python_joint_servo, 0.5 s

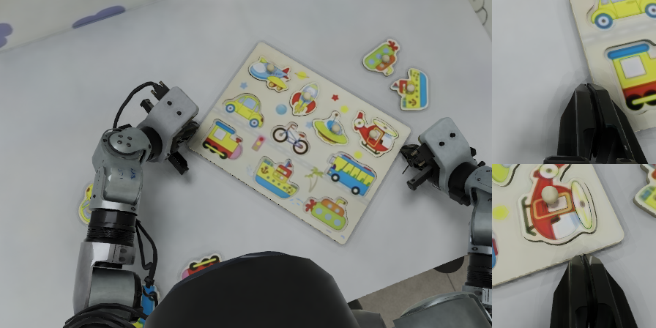R joints 4 -23 -34 -6 -5 28 61, 209 -310 12, 68 23 -70, 31 -95 -1, 0. L joints -55 18 -25 33 4 31 -51, 363 8 10, 29 -64 -71, -92 -39 -1, 0. Camera 107 3 712, 23 -8 -97, -32 -95 0
right.servo_j([0.066, -0.403, -0.592, -0.105, -0.087, 0.492, 1.069])
right.gripper.move(0.000)
left.servo_j([-0.966, 0.320, -0.442, 0.576, 0.064, 0.534, -0.891])
left.gripper.move(0.000)

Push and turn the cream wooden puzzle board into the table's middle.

right.servo_j([-0.208, -0.459, -0.460, 0.041, -0.155, 0.622, 0.996])
left.servo_j([-0.805, 0.494, -0.417, 0.343, 0.034, 0.523, -1.003])
